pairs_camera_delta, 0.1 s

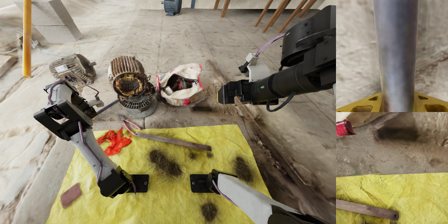R 244 -49 339, -3 7 100, 100 0 3, 94. L -511 23 651, 5 58 81, 73 53 -42, 18. Camera 582, 0 -52 -85

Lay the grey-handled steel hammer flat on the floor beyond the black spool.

R: position x=+0 y=+0 z=+0 | L: position x=-1 y=-17 z=-10 rotation rx=+2.5 ry=-2.0 rz=+0.6 grip=-18
